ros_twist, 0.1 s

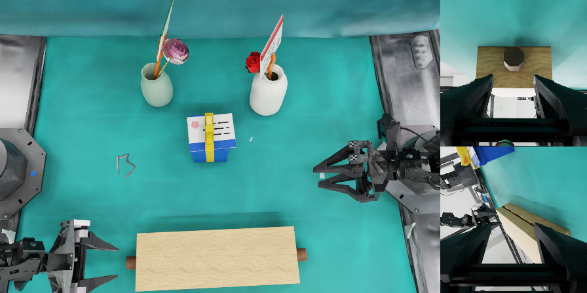R -37 -218 117, 5 90 -44, -33 -40 -85, 50. L -195 203 64, 2 -71 -70, 100 3 0, 44. Camera -222 0 827, 33 -2 -94, -1 -100 2

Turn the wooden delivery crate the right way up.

right_twist: {linear: {x: -0.185, y: -0.018, z: -0.053}, angular: {x: -0.42, y: 1.46, z: -0.77}}
right_gripper: {position: 0.051}
left_twist: {linear: {x: 0.000, y: 0.000, z: 0.000}, angular: {x: 0.00, y: 0.00, z: 0.00}}
left_gripper: {position: 0.045}
